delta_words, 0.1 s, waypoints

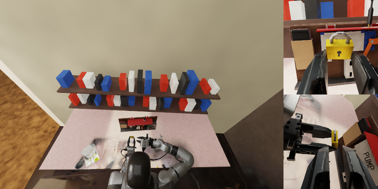R -5 840 329, -88 37 31, 5 -57 82, 17. L -55 885 358, 4 -33 94, 100 4 -2, 30. Camera 1021, 2 72 70, 100 -3 0

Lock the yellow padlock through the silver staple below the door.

R left 18 down 5 away 4 tipaway 0 open 1 L right 1 tipaway 0 close 12
